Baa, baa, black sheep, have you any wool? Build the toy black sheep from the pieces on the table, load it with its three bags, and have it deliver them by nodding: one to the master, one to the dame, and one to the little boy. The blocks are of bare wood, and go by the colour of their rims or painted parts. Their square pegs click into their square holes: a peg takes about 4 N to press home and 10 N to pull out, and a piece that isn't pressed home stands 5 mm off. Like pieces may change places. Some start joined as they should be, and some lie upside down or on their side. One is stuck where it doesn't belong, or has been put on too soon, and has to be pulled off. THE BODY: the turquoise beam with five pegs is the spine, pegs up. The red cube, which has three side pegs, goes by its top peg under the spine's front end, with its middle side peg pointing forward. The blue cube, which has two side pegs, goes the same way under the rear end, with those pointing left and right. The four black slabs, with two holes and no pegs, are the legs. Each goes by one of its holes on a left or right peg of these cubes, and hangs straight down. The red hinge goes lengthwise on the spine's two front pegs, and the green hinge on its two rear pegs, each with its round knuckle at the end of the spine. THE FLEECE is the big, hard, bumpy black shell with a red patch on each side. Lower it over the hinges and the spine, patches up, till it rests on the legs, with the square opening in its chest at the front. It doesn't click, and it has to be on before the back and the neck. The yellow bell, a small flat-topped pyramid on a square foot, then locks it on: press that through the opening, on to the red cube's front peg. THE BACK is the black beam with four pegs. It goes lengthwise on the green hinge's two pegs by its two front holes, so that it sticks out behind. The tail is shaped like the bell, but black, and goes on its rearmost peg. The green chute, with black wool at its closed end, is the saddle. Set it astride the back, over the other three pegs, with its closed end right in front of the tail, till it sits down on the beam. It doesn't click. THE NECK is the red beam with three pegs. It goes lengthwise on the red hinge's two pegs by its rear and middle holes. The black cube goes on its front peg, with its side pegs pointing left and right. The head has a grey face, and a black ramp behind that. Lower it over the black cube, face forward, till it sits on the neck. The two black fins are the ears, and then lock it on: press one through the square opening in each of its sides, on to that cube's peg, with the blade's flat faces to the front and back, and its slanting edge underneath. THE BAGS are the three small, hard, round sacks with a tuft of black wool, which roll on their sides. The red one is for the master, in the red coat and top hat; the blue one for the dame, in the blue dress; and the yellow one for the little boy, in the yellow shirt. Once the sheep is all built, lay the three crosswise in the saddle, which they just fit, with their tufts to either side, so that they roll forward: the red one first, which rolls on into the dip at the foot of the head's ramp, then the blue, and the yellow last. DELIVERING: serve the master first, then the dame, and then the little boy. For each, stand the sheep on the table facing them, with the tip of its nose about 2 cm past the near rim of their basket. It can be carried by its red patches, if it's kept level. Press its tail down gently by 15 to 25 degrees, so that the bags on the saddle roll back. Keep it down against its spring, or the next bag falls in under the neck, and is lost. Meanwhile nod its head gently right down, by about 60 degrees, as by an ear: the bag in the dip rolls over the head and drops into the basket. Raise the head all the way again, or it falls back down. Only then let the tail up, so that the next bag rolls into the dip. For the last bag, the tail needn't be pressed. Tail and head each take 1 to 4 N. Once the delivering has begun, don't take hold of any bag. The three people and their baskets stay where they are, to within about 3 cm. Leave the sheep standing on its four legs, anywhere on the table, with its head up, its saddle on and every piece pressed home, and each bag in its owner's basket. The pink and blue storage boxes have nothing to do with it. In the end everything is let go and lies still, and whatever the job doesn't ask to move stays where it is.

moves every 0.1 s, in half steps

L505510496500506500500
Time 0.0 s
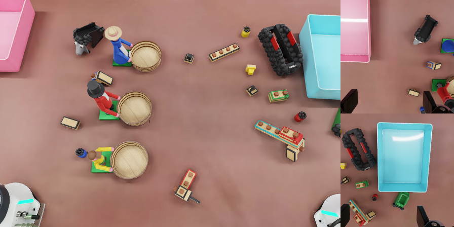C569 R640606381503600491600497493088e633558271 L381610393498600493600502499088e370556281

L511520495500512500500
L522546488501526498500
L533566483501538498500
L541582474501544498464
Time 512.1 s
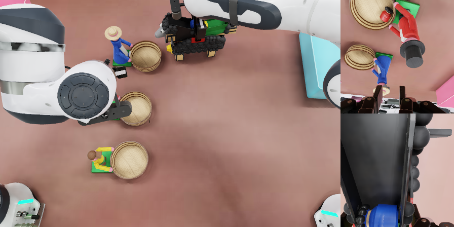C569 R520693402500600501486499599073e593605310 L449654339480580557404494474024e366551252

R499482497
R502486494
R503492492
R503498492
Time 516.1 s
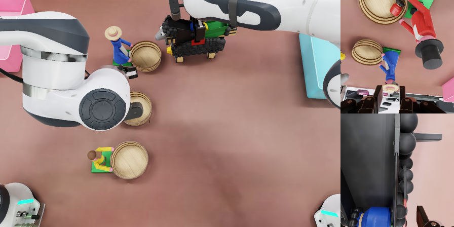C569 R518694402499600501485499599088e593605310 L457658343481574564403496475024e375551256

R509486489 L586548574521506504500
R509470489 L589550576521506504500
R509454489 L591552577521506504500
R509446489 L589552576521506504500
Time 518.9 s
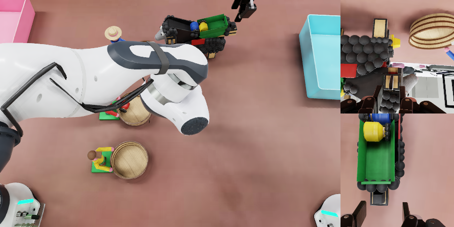C569 R553678408484599499487499599052e616583305 L499681376485543589401500484024e424579279

R509508482 L496496499
R508504481 L496496499
R503500481 L497498498
R500498481 L497498498
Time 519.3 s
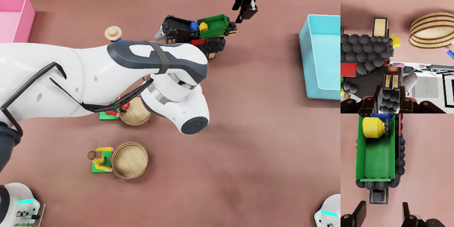C569 R554679408484599499487499599052e616583305 L499681376485543589401500483024e424579279

R500496481 L497498498
R502496482 L497498498
R504496483 L497498498
R503498488 L497498498
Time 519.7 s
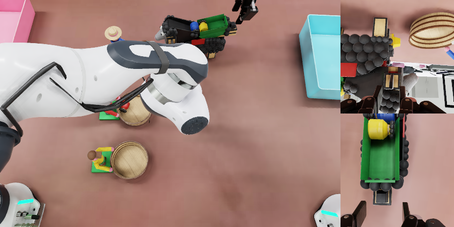C569 R554679406483599498486500599052e617582305 L499681376485543589401500483024e424579279

R503500492 L497498498
L495498497
L495500497
L495502497
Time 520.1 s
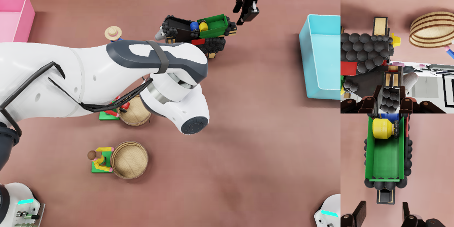C569 R554679405483599498486500599052e617581304 L499681376485543589401500483024e424578279

L497502498
hold
hold
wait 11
R498504499 L503502502500504500500
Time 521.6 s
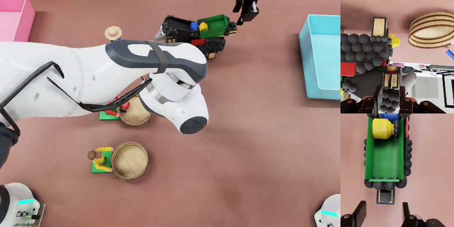C569 R554679405483599498486500599052e617581304 L498681376485543589401500484024e423578279

R499506497 L506502506
R495524497 L502508523
R493542496 L500514540
R489560495 L499522557
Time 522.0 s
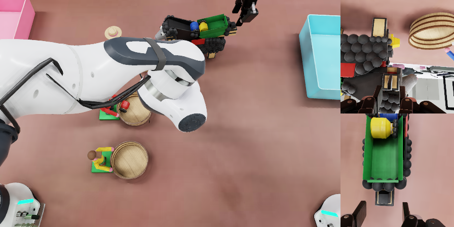C569 R554681405483598498486500599052e617582305 L498682378486544589401501484024e423578280

R487566494 L499528564
R490556493 L505530558503504502500
R493536496 L512526544505504503500
R498520496 L517520533505504503500
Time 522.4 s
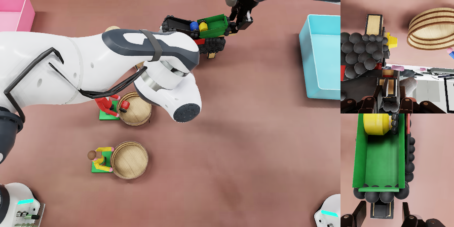C569 R552689405482598497486500599052e616585307 L496684384486545588401500484024e423580283

R502508497 L519514522505504503500
R502504497 L518510519506504502500
R502504497 L517508518506504502500
R502504497 L517506518506504502500
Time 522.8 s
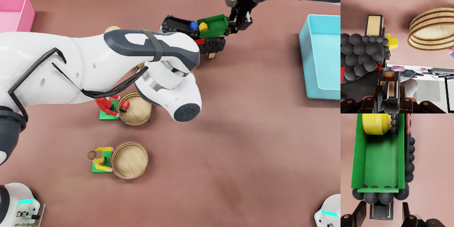C569 R552689405482598497486500599052e616585307 L496685384486545588401500485024e423581284

R502504497502500497493 L515508517506504502495
R502504497502500497493 L515508517506502502495
R505504496502500497493 L514508514
R507502497 L512508511
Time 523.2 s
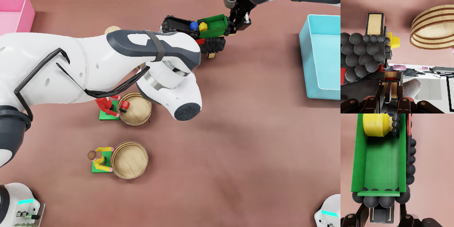C569 R551690405482598498486500599045e616585307 L497686386487544589401500486019e424582284

R508500498501500496460 L509504504502500501481
R507496500499500497460 L506498499502500501481
R507496500499500497460 L501494496500500500483
R506494499501500498469 L498494496500500500495
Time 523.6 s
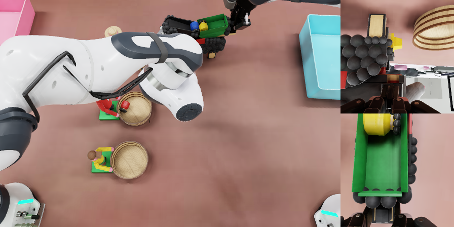C569 R551690405482598498486500599031e616585307 L498687387487543589401499486006e426584284

R506496499501500498469 L498494496500500500495
R506496499501500498469 L498494496500500500495
R504496501 L498494496
R504496501 L497494498
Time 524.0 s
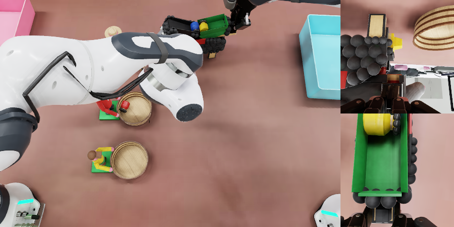C569 R552690404483598498485500599031e616585307 L498687387487543589401499486006e426584284

R504496501 L497494498
R503496499 L497494498
R504496501499502502490 L496494499
R504498501498502506490 L496494499
R504502501497502512490 L496494499
R506506502497502519490 L494494501
R506512502495502530490 L493494500
R508516503493500536490 L493494500
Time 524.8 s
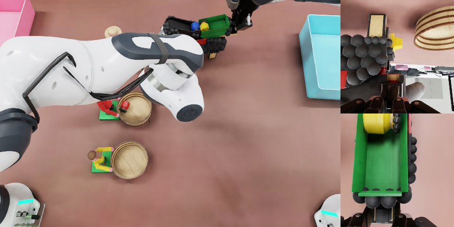C569 R552691404477597497486499599031e618585307 L499686386488543589401500487006e426583284

R508518503492500541490 L493494500
R505520503492500541490 L492496502
R502518504495500533490 L490500501
R498518506496500531490 L488502499
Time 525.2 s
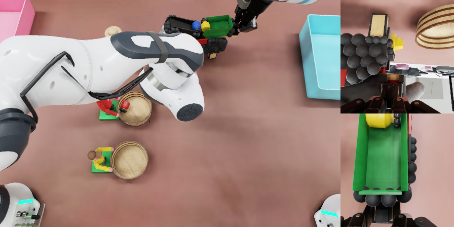C569 R554693404464593495486500599031e624585308 L499685386488543590401500487006e425583284

R497520508495500533490 L488504499
R496520507495500530490 L487504501
R496518507495500530490 L488504499
R494516508495500526490 L488504499
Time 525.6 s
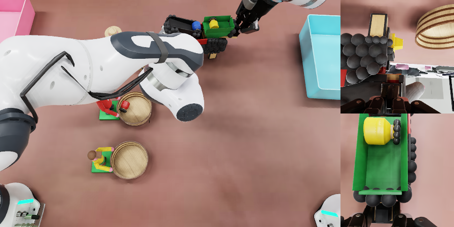C569 R554694404455589494486500599031e628586309 L499685386488543590401500487006e425583284

R494514508497500522490 L490504501
R494512508498500518490 L490502501
R494512508497500515490 L490502501
R494510508498500513490 L490502501
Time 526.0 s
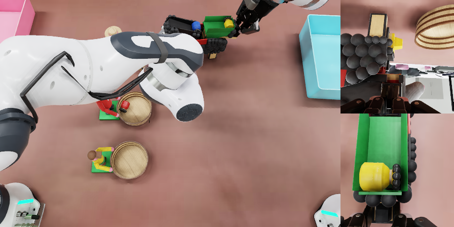C569 R554695404453588493486500599031e629587310 L499686386488543589401500487006e425583284

R494510508498500513490 L490502501
R494510508498500513490 L490502501
R494510508498500513490 L492502502
R494510508498500513490 L492500502
R494510508498500513490 L492500502
R496510509498500513490 L490502501501498496495
R496510509498500513490 L490502501501498491495
R496510509498500513490 L486504500503498481495
R497510508498500513490 L483506501504500472495
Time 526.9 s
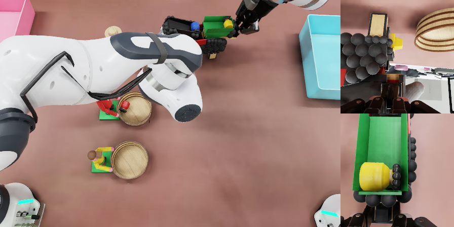C569 R554695404452588493486500599031e629587310 L498686386489543590401505486006e425583284

R499510509498500513490 L481508500507500461494
R499510509498500513490 L479508498505500456494
R499510509498500513490 L479510498506500451494
R499510509498500513490 L479512498505500448494
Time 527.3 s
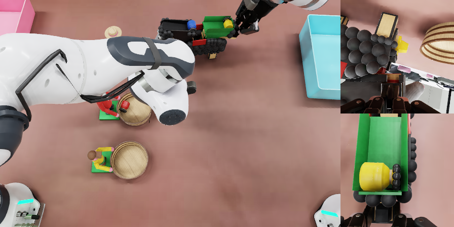C569 R554695404452588493486500599031e629587310 L496688386499541591405527487006e423581284

R499510509499500512490 L479512498505500448494
R499510509499500512490 L482512498504500450494
R499510509499500512490 L482512498504500455494
R501510510499500512490 L484512499503500456494
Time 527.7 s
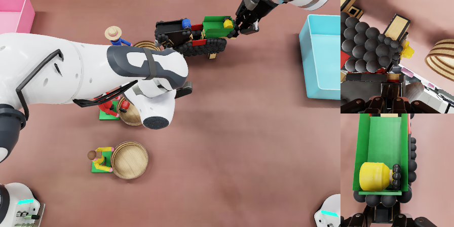C569 R554695404452588493486500599031e629587310 L494691386509537593414550488006e422580284

R501510510499500512490 L487510498502500461494
R501510510499500512490 L487510498503500466494
R501510510499500512490 L488508499503498471494
R501510510499500512490 L488508499503498473495
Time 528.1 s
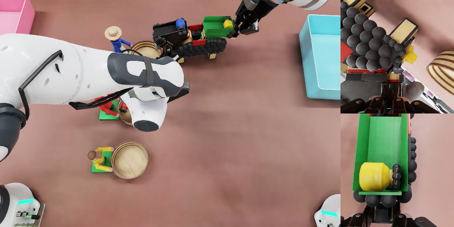C569 R554695403452588493486500599031e629587310 L493692385515534593423563489006e422580284

R501508510499500512490 L490508501503498473494
R501508510499500512490 L489510502503498473494
R501508510499500512490 L491510503505498474494
R501508510499500512490 L491512503505498474494
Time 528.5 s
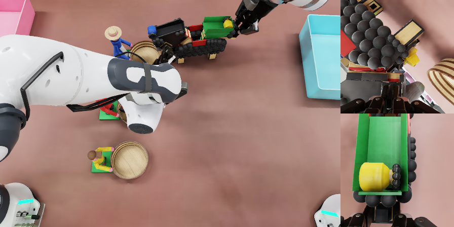C569 R553695403452588493486500599031e629587310 L492693385519531593432572490006e422580284

R501508510499500512490 L492514504505498474494
R501508513499500512490 L492518504505498474494
R501508513498500511490 L495520504503498473494
R501508513499500509490 L494520506503498473494
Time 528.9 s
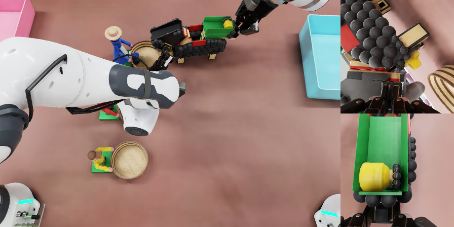C569 R553695403451587493486500599031e630587310 L492694385522527594441580491006e423581284

R501506513499500509490 L494520506505498474494
R501506513499500509490 L495518504504498476494
R501506513499500509490 L495516504502498482494
R501506513499500509490 L497514505502498489494
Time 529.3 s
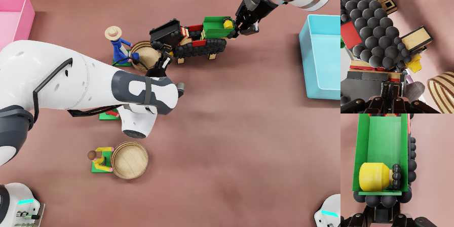C569 R553695403451587493486500599031e630587310 L491695385524523594448585493006e424582285

R501506513499500509490 L497512505500498493494
R501506513499500509490 L497512505
R501506513499500509490 L497508505499498502494
R501506513499500509490 L497506505498498506494
R501506513499500509490 L497502505497498519494
R501506513499500509490 L497496505495498530494
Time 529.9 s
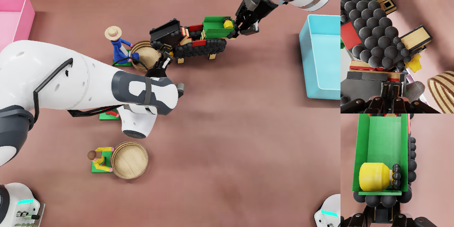C569 R553695403451587493486500599031e630587310 L491695385524523594445583494006e424582285

R501506513499500509490 L498490506492498541494
R501506513500500507490 L501486506490496548494
R501506513500500507490 L503484507489496553494
R501506513500500507490 L503484507488496554494
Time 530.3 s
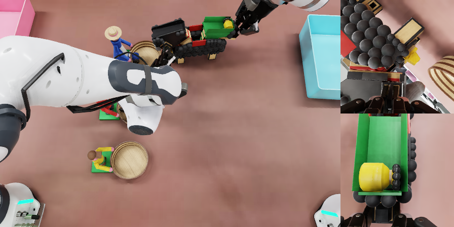C569 R553695403451587493486500599031e630587310 L492692385517530594427568492006e422580284

R501506513500500507490 L504484508488496554494
R501506513500500507490 L506486506489496553494
R501504513500500507490 L507488507489498553494
R501504513500500507490 L508488506491498554494e499504509
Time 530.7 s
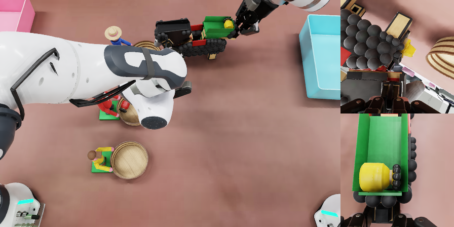C569 R554696403450586492486500599031e630587311 L494689386507537592411545489006e422579283

R499504512 L509490504491498554494
R499504512 L509492504490498551494
R499504512 L508494506492496548494
R499502512 L509498508493496546494
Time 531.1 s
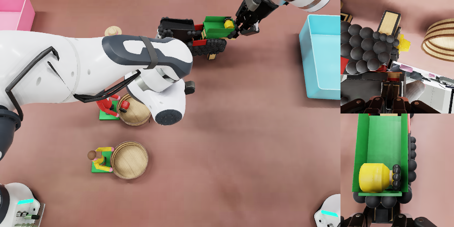C569 R554696403449586492486500599031e630587311 L496685385499542591403522488006e422579283

R499502512 L509504508493496543494
R501502513 L509508508494494542494
R501502513 L511508509495494537494
R501502513 L509510508494494534494
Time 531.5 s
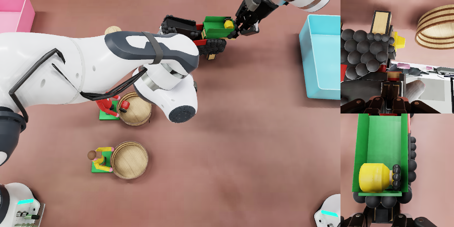C569 R553696403449586492486500599031e630587311 L498684385491543590401504488006e423580283

R501502513 L506512509497494527494
R501502513 L504512508497494519494
R501502513 L502514508497494515494
R501502513 L502514508498494511494
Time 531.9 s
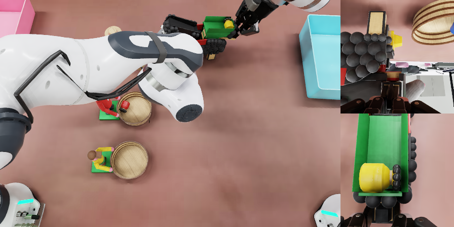C569 R554696403449586492486501599031e631587311 L499684386488542590401496488006e424582283

R501502513 L500514507497494508494
R501502513 L501514506498494506494
R501502513 L501514506497494505494
R501502513 L501514506497494505494
R501502513 L501514506497494505494
R501502513 L501514506497494505494
R501502513 L501514506498494506494
R501502513 L501514506498494506494
R501502513 L503514507496494509494
R501502513 L504514505496494514494
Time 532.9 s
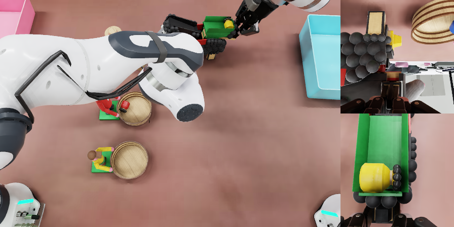C569 R553696403449586492486501599031e631587311 L499683386487542590401494488006e425582284

R501502513 L506512506496494517494
R501502513 L506512506497494519494
R501502513 L507512504497494519494
R501502513 L507514504497494519494
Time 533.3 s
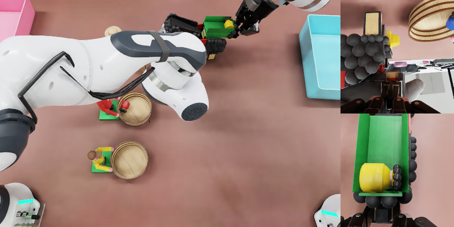C569 R554696403449586492486501599031e631587311 L499683386484542589401488488006e425583284

R499502512 L507514504497494515494
R499502512 L507516504498496511494
R499502512 L505516503497496508494
R498502511 L505516503497496508494
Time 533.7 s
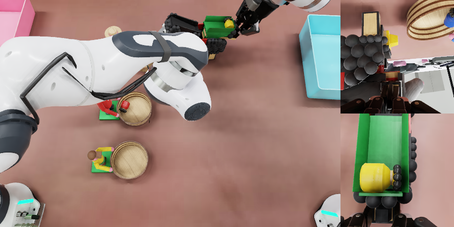C569 R554696403449586492486501599031e631587311 L499683386483541589402485488006e426584284

R498502511 L505516503497496508494
R498502511 L505518503497496505494
R498502511 L503518502
R496502509 L502518504
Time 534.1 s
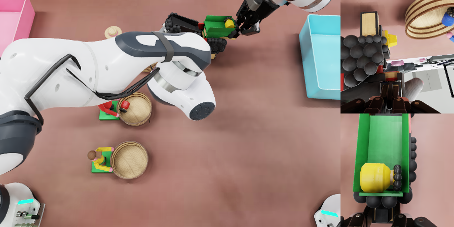C569 R554696403448585492486501599031e631588311 L500683386480541589403483486007e427585284

R496502509 L502518501
R498502511 L503516502
R498502511 L504516501
R498502511 L504516501
R498502511 L502516501498502496494
R498502511 L500516500497502493494
R498502511 L500518500498502489494
R498502511 L497518501498502484494
R498502511 L497518501499502483494
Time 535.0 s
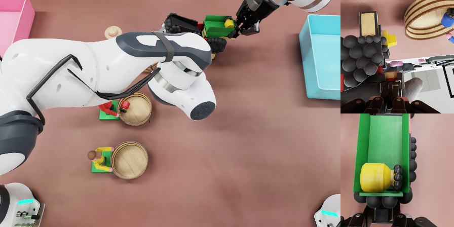C569 R554696404448585492486501599031e631588311 L499683387479541589403483484007e427586284

R499502509 L497518501499502483494
R499498509502500494490 L500514500498504484494
R500494507503500488490 L502512501499506487494
R500488507503500478490 L502510501499506487494
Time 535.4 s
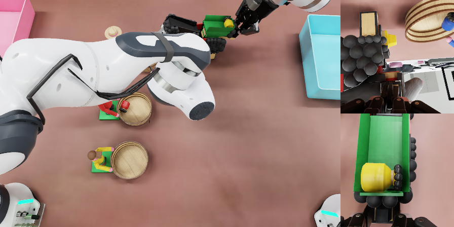C569 R553696404448585492486500599031e630588311 L499684387479541588402486483007e427586285

R500484507505500467490 L502510501499506490494
R499478504506500458490 L504506501499506490494
R501476503508502455490 L507502500500508493494
R501476503508502455490 L509500501500508493494
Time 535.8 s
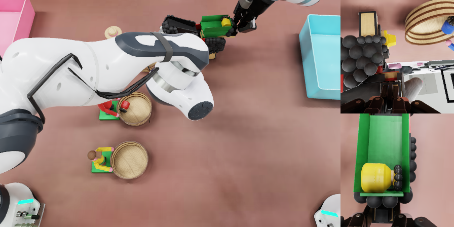C569 R552694404460592494485501599031e625587310 L498685387479542588402488482007e427586285

R501476503508502455490 L509500501500508493494
R499478502508502459490 L509500501500508493494
R499478502507502461490 L509500501500508493494
R501484503505502470490 L509500501500508493494
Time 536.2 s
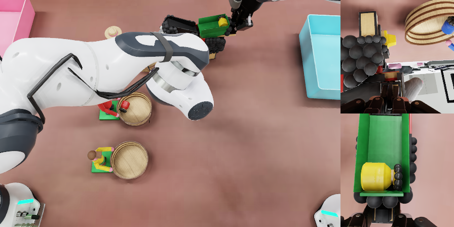C569 R552691404475597496485500599031e619585308 L498685387479542588402488482007e427586285

R502488501504502476490 L509500501499508494494
R503490502504502483490 L509500501499508494494
R503492502504502486490 L509500501499508494494
R503492502503504488515 L509500501499508494494
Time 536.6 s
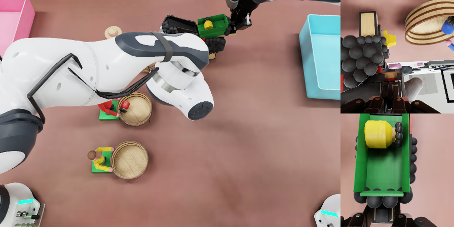C569 R551691404479598496485500599031e617585307 L498685387479542588402488482007e427586285

R503492502503504488515 L509500501499508494494
R506494502502502489515 L509500501499508494494
R504494501502502494511 L510500499499508494494
R496494495 L510500499499508494494
